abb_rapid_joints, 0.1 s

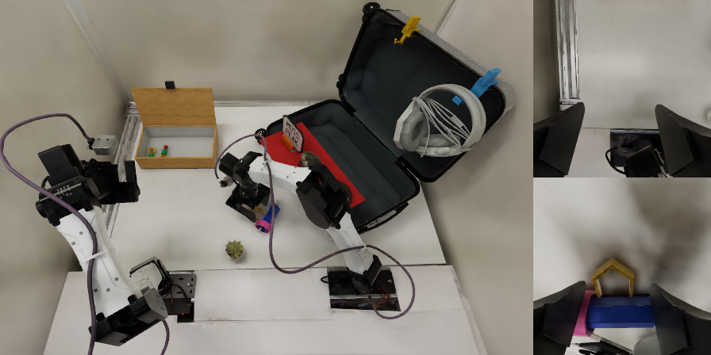R joints 51 130 103 -62 -3 -6, 245 15 22, -4 4 -100, 85 -53 -5, 72. L joints 30 55 76 -73 18 22, 192 369 278, 67 2 -74, 3 -100 -1, 80. Camera -180 5 950, 52 -2 -86, -2 -100 2
T_ROB_R: MoveAbsJ [51.4,130.2,102.6,-62.1,-3.5,-6.2], vmax, fine, tool0;
T_ROB_R: g_MoveTo 72.2;
T_ROB_L: MoveAbsJ [30.4,54.9,76.3,-72.9,18.5,22.2], vmax, fine, tool0;
T_ROB_L: g_MoveTo 79.5;

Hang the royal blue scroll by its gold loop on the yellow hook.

T_ROB_R: MoveAbsJ [51.4,130.1,100.9,-60.7,-4.1,-5.9], vmax, fine, tool0;
T_ROB_R: g_MoveTo 73.1;
T_ROB_L: g_MoveTo 80.4;
